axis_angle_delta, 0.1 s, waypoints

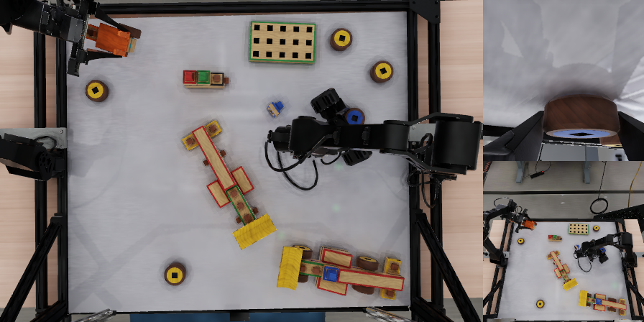R 103 -282 16, 35 -62 -70, 87 50 -1, 51. L 259 248 120, -17 -86 -49, 91 -32 26, 51. Camera 0 -11 858, 0 0 -100, -1 -100 0

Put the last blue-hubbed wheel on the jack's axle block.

right position: 0.0 -0.1 -0.1; rotation: 0.90 -0.40 0.14 0.5; gripper: 1.0
left position: 0.0 0.0 -0.1; rotation: 0.73 0.68 0.12 0.2; gripper: 1.1
